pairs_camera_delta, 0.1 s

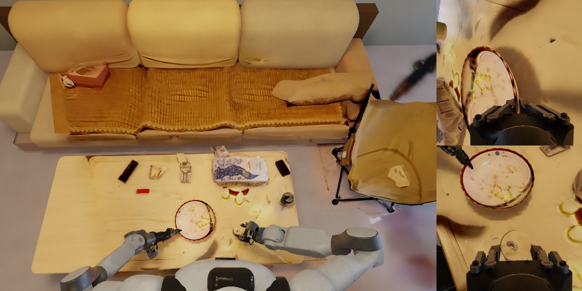R 105 445 1397, -45 16 88, 47 -79 39, 50. L -214 476 1483, 63 3 78, -61 64 47, 9. Camera 1598, 1 -44 -90

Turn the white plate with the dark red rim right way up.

R: position x=+0 y=+0 z=+0 rotation rx=+0.0 ry=+0.0 rz=+0.1 grip=-10 | L: position x=-3 y=+4 z=+11 rotation rx=+0.1 ry=+0.8 rz=-0.4 grip=-9
